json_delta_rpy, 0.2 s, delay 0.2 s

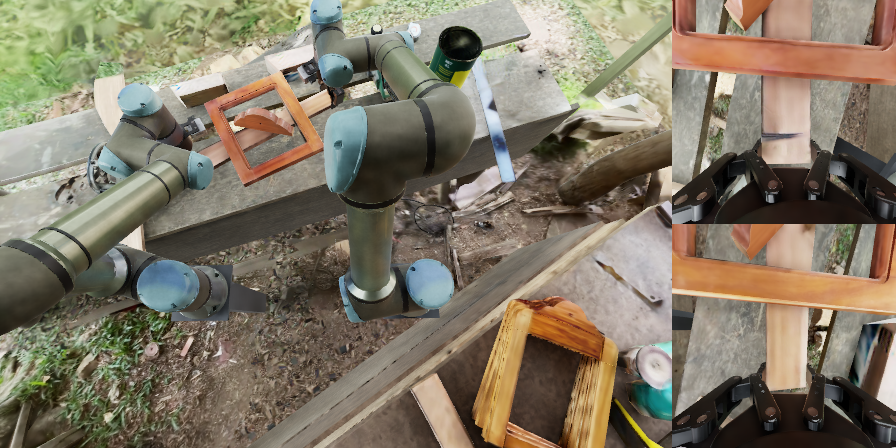R 605 -70 90, 0 0 -100, 85 52 0, 63. L 364 330 87, -1 0 -100, -86 -52 0, 74. Camera -75 -76 984, 28 -1 -96, -1 -100 1

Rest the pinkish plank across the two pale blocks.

{"right": {"position": {"x": 7.8, "y": -0.9, "z": 4.1}, "rotation": {"roll": -0.1, "pitch": -0.1, "yaw": -0.2}, "grip": 0.26}, "left": {"position": {"x": 11.1, "y": 1.0, "z": 3.4}, "rotation": {"roll": 0.0, "pitch": 0.0, "yaw": -0.6}, "grip": 0.39}}
